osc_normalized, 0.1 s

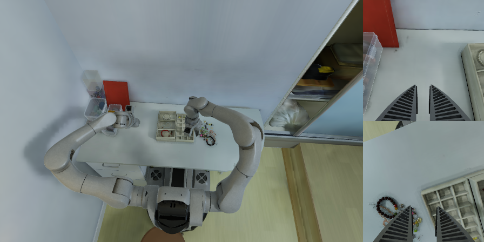R 459 -84 121, 10 -8 -99, 34 94 -4, 44. L 516 312 119, 50 2 -87, 3 -100 -1, 23. Camera -165 -32 1220, 55 2 -84, 6 -100 1

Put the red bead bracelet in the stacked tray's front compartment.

[-0.024, -0.021, 0.005, 0.026, 0.029, -0.035, 0.25, 0.000, 0.000, 0.000, 0.000, 0.000, 0.000, 0.61]
